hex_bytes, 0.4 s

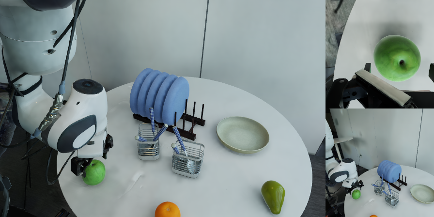R -230 637 530, -16 98 12, 58 -1 82, 88. Camera 710, 0 60 80, 100 0 0

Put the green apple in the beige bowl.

7FF7F7936800800800000
